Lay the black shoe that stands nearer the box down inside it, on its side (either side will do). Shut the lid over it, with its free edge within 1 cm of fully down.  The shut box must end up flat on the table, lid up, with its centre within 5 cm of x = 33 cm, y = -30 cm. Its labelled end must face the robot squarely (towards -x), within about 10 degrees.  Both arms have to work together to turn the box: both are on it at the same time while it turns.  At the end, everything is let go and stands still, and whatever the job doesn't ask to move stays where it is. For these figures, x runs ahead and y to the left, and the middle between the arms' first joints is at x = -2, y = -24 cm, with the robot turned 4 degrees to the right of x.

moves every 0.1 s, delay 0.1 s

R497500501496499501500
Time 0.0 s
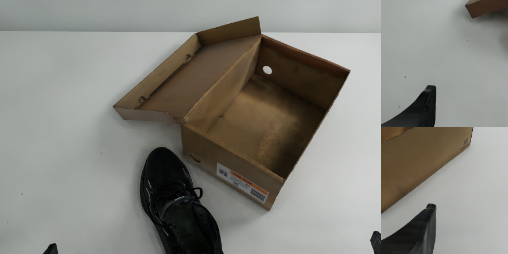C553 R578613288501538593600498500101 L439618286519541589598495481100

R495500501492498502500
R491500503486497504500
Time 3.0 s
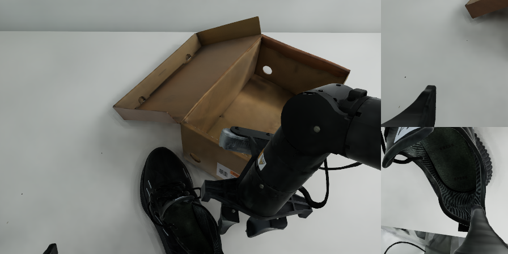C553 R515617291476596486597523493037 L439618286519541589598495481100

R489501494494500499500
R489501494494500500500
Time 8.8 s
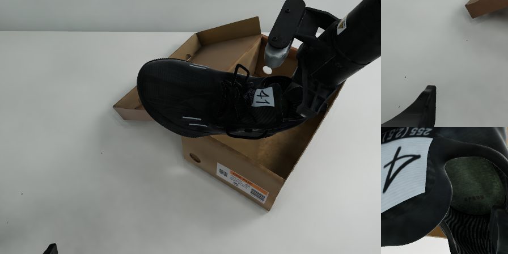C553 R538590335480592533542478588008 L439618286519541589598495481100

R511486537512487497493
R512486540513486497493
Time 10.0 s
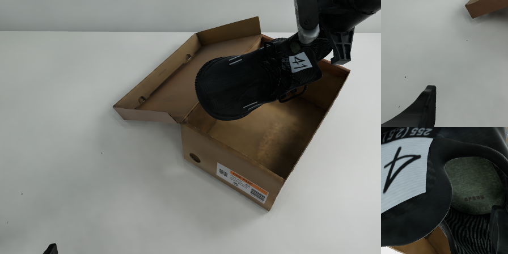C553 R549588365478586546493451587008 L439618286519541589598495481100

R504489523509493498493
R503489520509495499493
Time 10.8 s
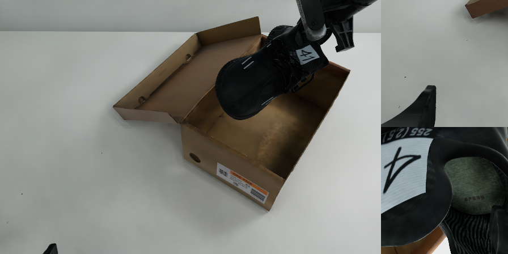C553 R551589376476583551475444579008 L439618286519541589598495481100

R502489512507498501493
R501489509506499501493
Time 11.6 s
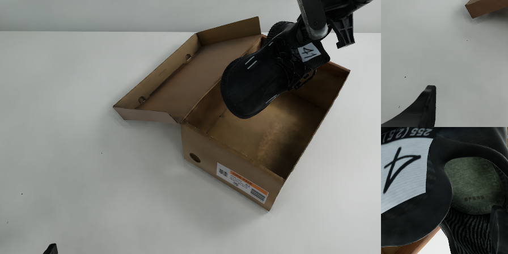C553 R552589378475582552471442576008 L439618286519541589598495481100

R500490503503501502493
R500492502
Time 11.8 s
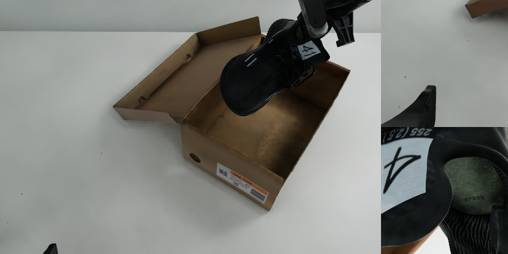C553 R552588379475581554472441576008 L439618286519541589598495481100

R500494500
R500497499
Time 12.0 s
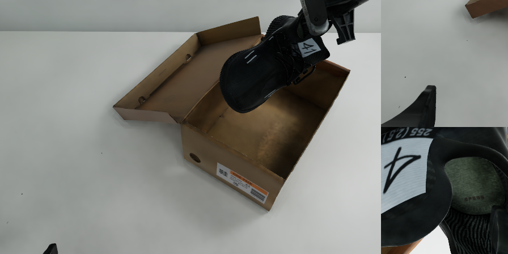C553 R552587379475580555473440575008 L439618286519541589598495481100

hold
hold
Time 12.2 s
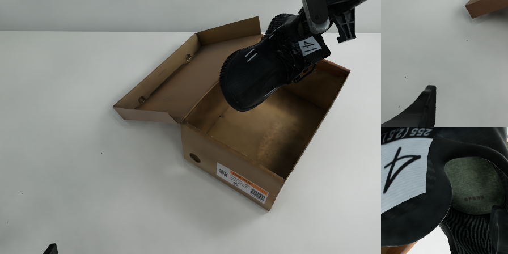C553 R552586379475579555473439575008 L439618286519541589598495481100

hold
R500502500
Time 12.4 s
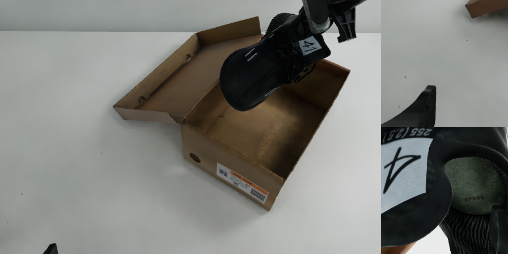C553 R552586379474579555473439575008 L439618286519541589598495481100

R500502500
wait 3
R500514501497500500493 L502499508
R500526502494501501493 L503498516499500500500
R499540502493500501493 L505497525
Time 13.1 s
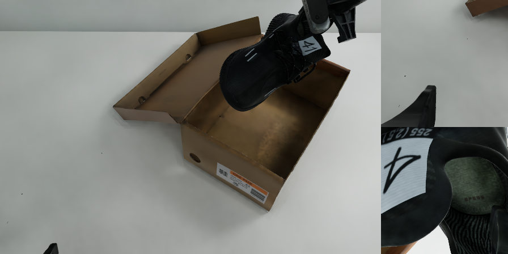C553 R552587379474580555473440575008 L439618287519543588598495482100

R499549502493500501493 L506496531501500500500
R498551502494500500493 L506496532
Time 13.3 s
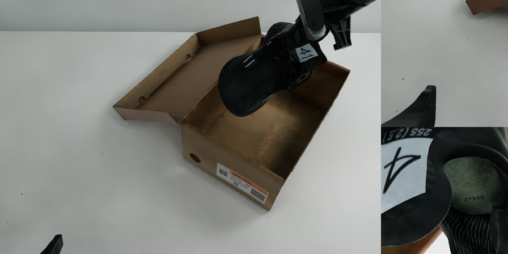C553 R552593379474582551474443578008 L440618290519545587598495481100

R497549504497499500493 L506497534502499500500
R496547505 L505498536
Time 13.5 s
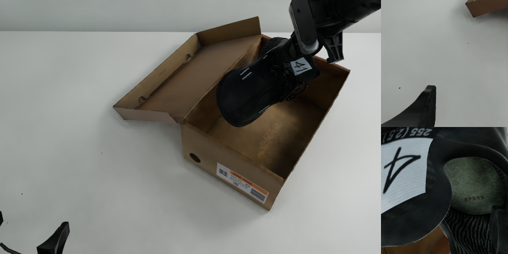C553 R552601379474583549475445580008 L442619295519546587598495481100

R494546506 L505497538503498500500
R493542506 L506497544505497500500
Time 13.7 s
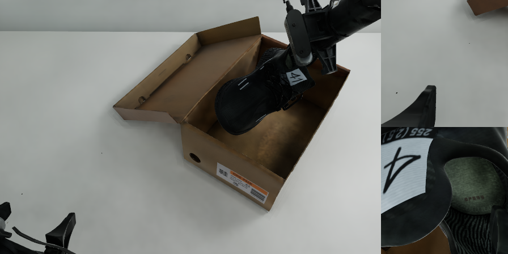C553 R552608379474584548475446580008 L442621300519547586598495481100

R491537506 L509499547505497500500
R491528505 L508498540505497500500
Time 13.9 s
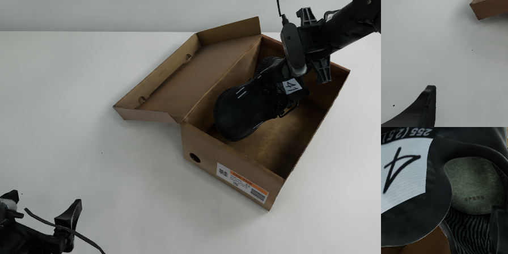C553 R552615381474584548476446580008 L444622306518547586598496482100

R490523504 L510500539506497500500
R490522503 L511505540506496500500
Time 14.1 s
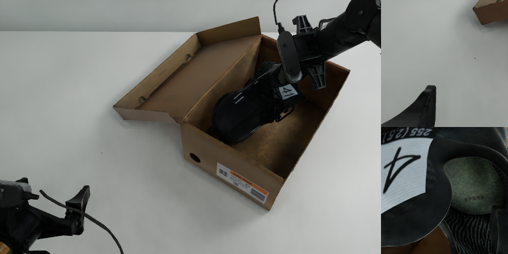C553 R552619381474583549476446580008 L445623312516547587599496484100

R491519501 L510504536506496500500
R493514500 L511504537507496501500
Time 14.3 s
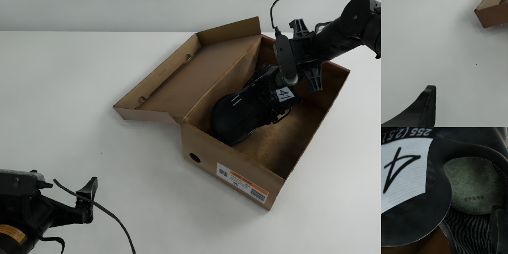C553 R551621382474583549476445580008 L447625317515546587599497485100

R494509499 L513507538507495501500
R494506499 L512507534506496501500
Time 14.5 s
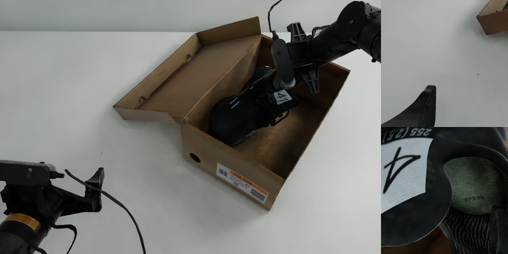C553 R550623382474583549476445580008 L449627322513544589599497487100

R494505499 L513507535507496501500
R495505498 L515510536507496501500
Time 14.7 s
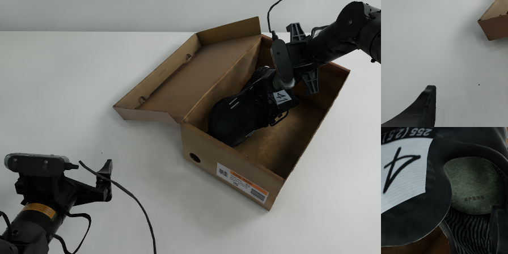C553 R550623382474583549476445580008 L451629327510543590599498489100

R496505498 L514508532507496501500
R497504499 L514508533507496501500
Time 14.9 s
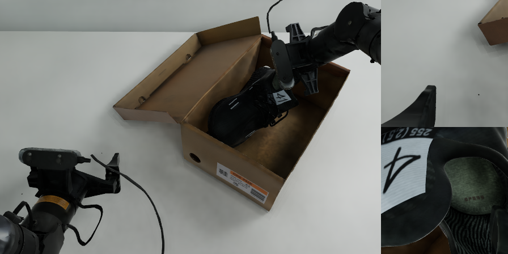C553 R550623382473583549475445580008 L453632333509541591600499491100

R497504499 L515510535507496501500
R497504499 L514508531507497500500
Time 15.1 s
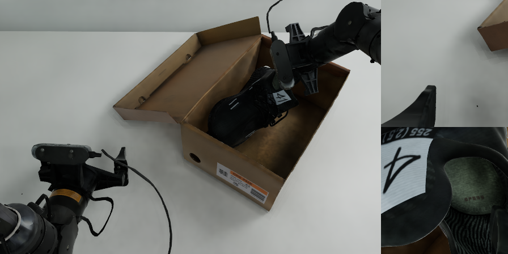C553 R550623382473583549475445580008 L455634337507538592600500493100

R498503496497500497514 L511504523506498500500
R500503494495500495500 L507501516505499500500
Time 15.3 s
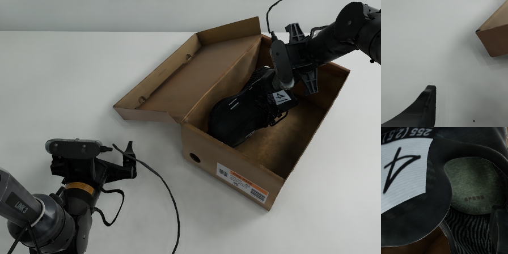C553 R550623382473583549475445580009 L458636342505536593600501494100

R502504491493500491506 L505499511503499500500
R509504489491500488500 L503497507
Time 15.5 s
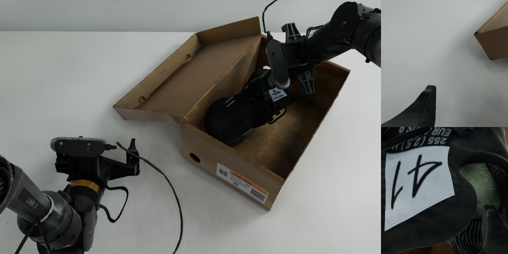C553 R548623382474584548474446580019 L459637344505535594600501495100

R514504489490501487500 L502496505
R516505488489501487500 L502497504
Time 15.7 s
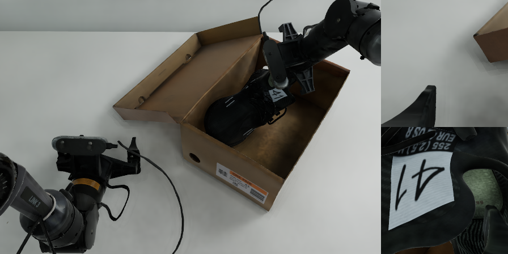C553 R548623381479587545471450582017 L459637344505534594600501495100

R519506486489501487508 L502497504
R522507484489501486508 L502497504
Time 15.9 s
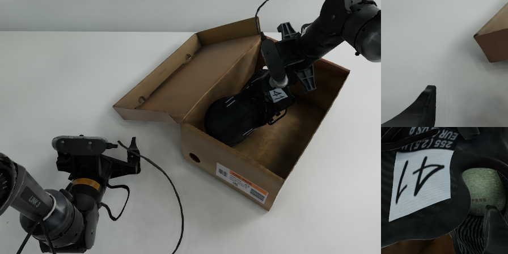C553 R549623380484589542468455583018 L459637345504534594600501495100

R526508482489501486510 L502498503
R528508481490502487506
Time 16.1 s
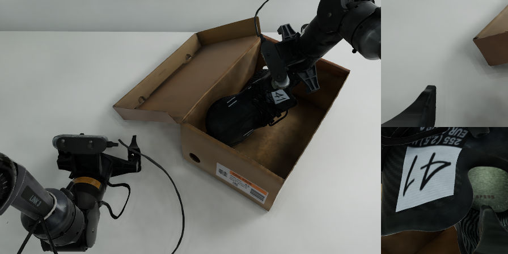C553 R550623378489592539465460585025 L459636345504533594600501495100

R530510480490502488506
R531512479489502488500
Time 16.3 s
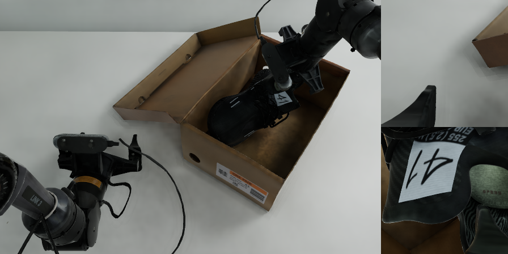C553 R552623377493593537463464586030 L459636345504533594600501495100

R529513480490502490500
R525513482491502492500
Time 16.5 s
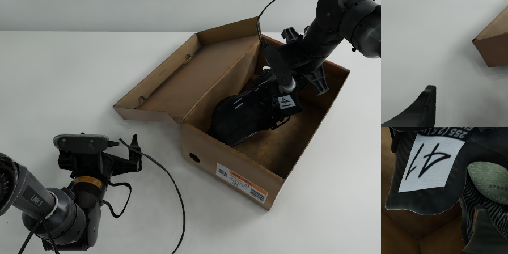C553 R555623375497594535462467586032 L459636345504533594600501495100

R523500484494502495500
R521488485496502496500
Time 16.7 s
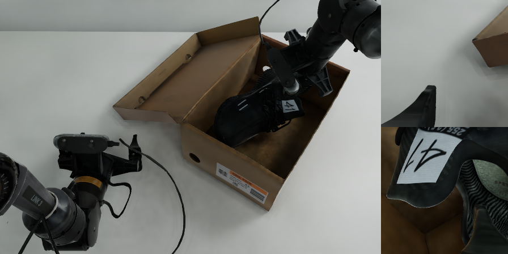C553 R556623374499594534461469587032 L459636345504533594600501495100

R518488487497502497500
R515481491499502498500
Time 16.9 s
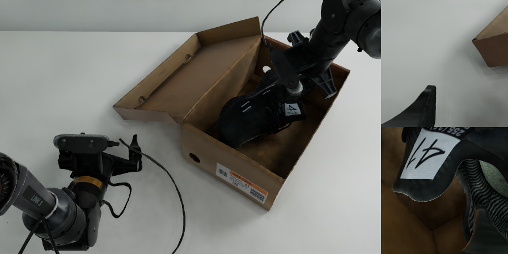C553 R558622372500595532462470587032 L459636345504533594600501495100

R515478494501502498500
R515478495502502498500
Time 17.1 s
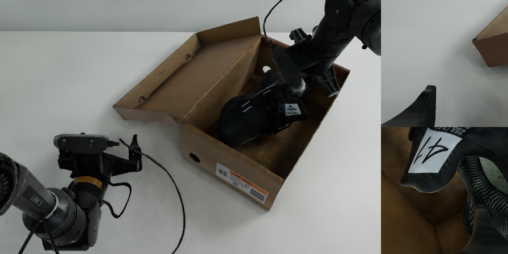C553 R558620371500595533462470587032 L459636345504533594600501495100

R514479496502501498500
R514483496
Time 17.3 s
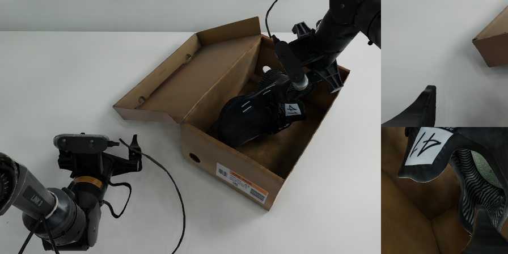C553 R558616371500594535462468587032 L459636345504533594600501495100

R515487495500501498500
R515488496
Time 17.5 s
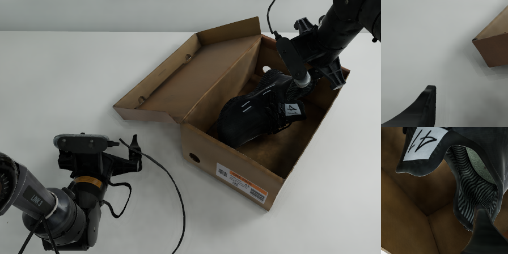C553 R558614371499593536462466586032 L459636345504533594600501495100

R514487496501502498500
R514488496500502498500
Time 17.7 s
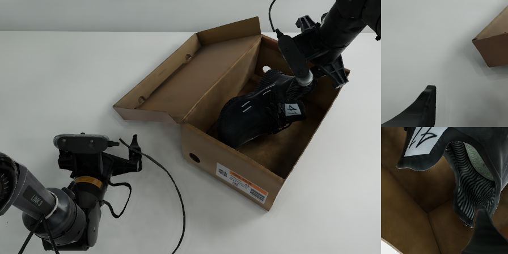C553 R558612371499593537461466586032 L459636345504533594600501495100

R513488496501502498500
R513491497
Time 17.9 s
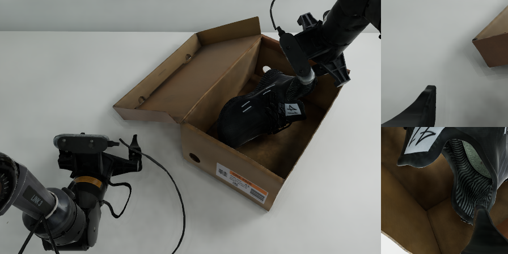C553 R558611371499593538461465585032 L459636345504533594600501495100

R513494497
R513496498499502498500
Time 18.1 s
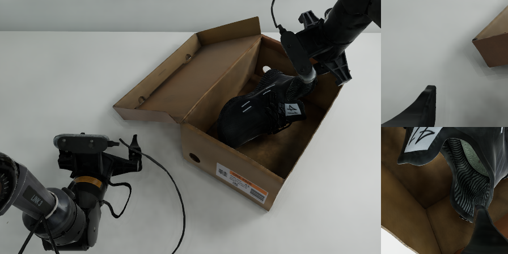C553 R558610370499592538461464585032 L459636345504533594600501495100

R513497498499502498500
R513497498499502498500
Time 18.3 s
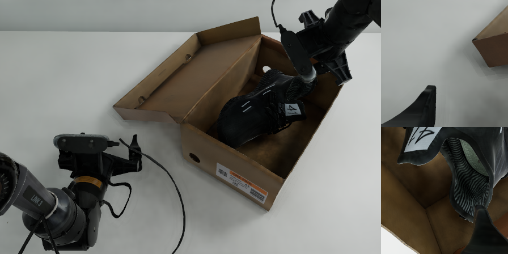C553 R558610370499592538461464585032 L459636345504533594600501495100

R513497498499502498500
R511498498
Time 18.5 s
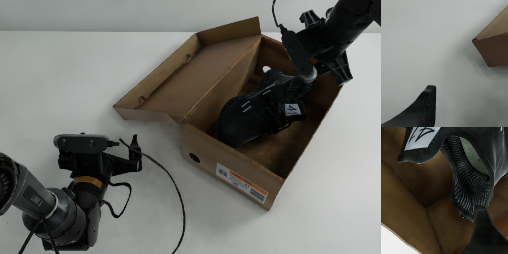C553 R559610370499592538462464585032 L459636345504533594600501495100

R508498498
R504499499
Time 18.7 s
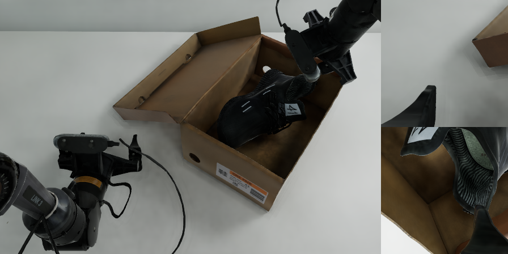C553 R561609370500593538463465586032 L459636345504533594600501495100

hold
hold
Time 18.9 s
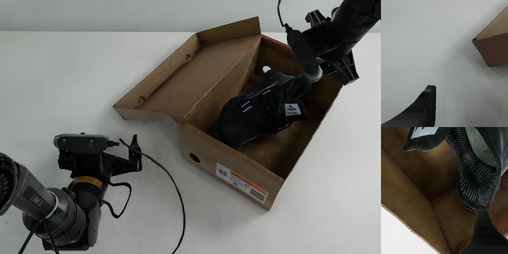C553 R561609370501593537463466586032 L459636345504533594600501495100

hold
hold
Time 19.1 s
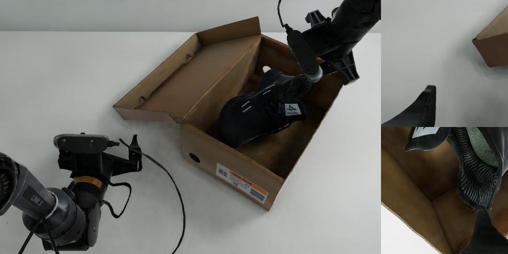C553 R561609370501593537463466586032 L459636345504533594600501495100

R490505506500499501487
R480511511500499503487
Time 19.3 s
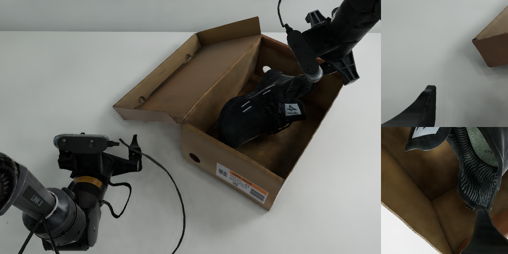C553 R561609370501593538463466586029 L459636345504533594600501495100

R472521515499499503481
R467531515497499504487
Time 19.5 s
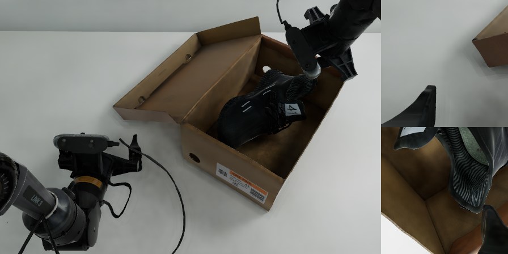C553 R560609372501592539463464586017 L459636345504533594600501495100

R471534512496499503487
R477533509496500502494
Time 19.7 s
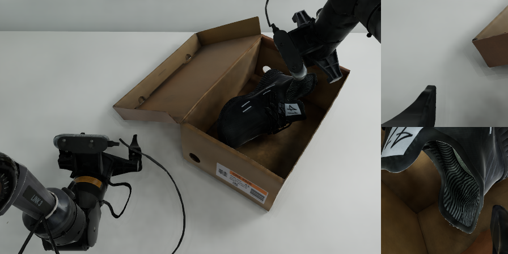C553 R556614375500592538462465586003 L459636345504533594600501495100

R489528501495500501500
R499523495494500501500
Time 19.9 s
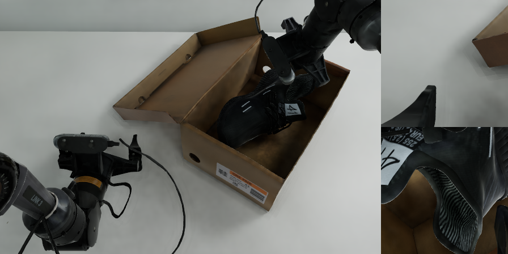C553 R553619377499593536462466586000 L459636345504533594600501495100

R507517490494500500500
R512515486494501500500
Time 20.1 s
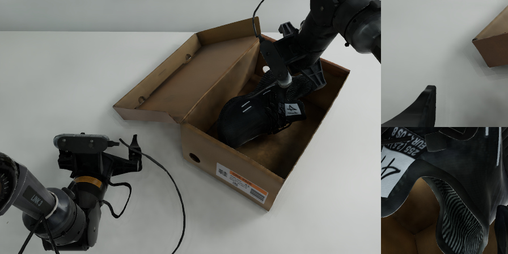C553 R553621376499594535462468587000 L459636345504533594600501495100

R509511488495500500500
R503508493497500501500
